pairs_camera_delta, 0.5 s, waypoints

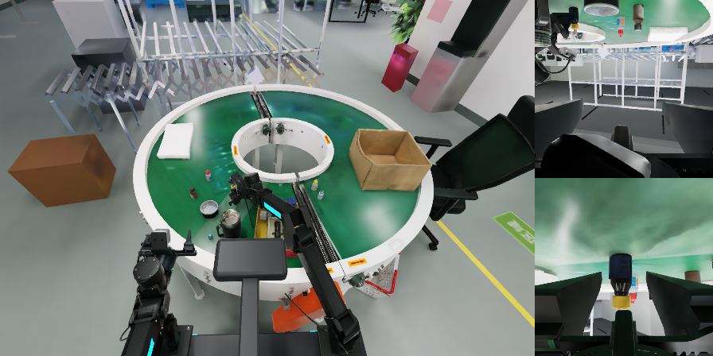R -153 68 1098, -62 -1 79, -68 51 -53, 48. L -302 180 753, -2 -63 77, -100 -1 -3, 82. Camera 870, 3 -69 -72

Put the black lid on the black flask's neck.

R: position x=+71 y=-14 z=-69 rotation rx=-6.0 ry=+2.1 rz=+9.5 grip=+24 | L: position x=+6 y=-16 z=+71 rotation rx=-22.3 ry=+2.2 rz=+9.9 grip=+1
